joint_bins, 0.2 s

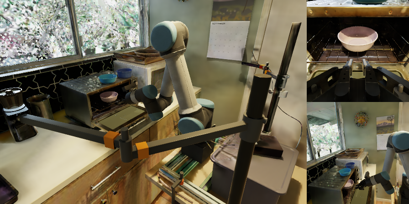R joints -167 -69 148 -231 -95 3, 455 221 155, 88 11 -47, 12 -99 -1, 22. Camera -422 823 642, 63 -65 -42, -72 -69 0

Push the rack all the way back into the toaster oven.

127 130 123 131 129 128 66
